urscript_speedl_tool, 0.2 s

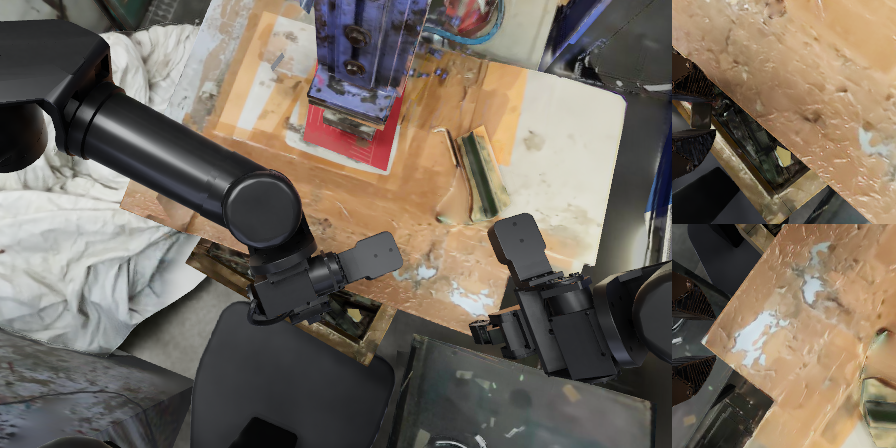R 236 697 -13, 0 100 -1, 96 1 29, 31. L -40 743 35, 0 100 0, 37 0 -93, 24. Camera 760, 1 98 20, 100 -1 0

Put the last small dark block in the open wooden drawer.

speedl(in_tool([0.000, 0.000, 0.000, 0.00, 0.00, 0.00]), a=5) # right
rq_move(177) # right
speedl(in_tool([0.000, 0.001, 0.006, 0.02, 0.00, 0.00]), a=5) # left
rq_move(160) # left
